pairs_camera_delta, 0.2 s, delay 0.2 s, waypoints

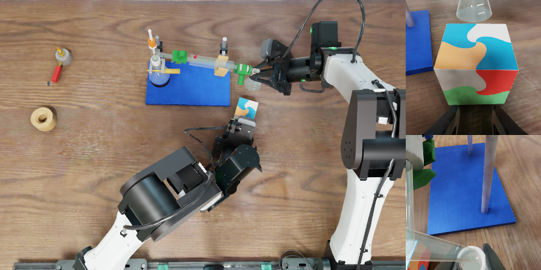R 131 -154 925, -86 0 51, 20 -92 34, 18. L 97 -15 947, 26 -68 69, 96 28 -8, 27. Camera 906, 1 -32 -95

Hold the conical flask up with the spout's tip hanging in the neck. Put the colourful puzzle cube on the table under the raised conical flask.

R: position x=-2 y=-3 z=-12 rotation rx=+0.5 ry=+0.0 rz=+0.6 grip=-18 | L: position x=+0 y=+0 z=+1 rotation rx=-0.1 ry=+0.3 rz=+0.1 grip=-1
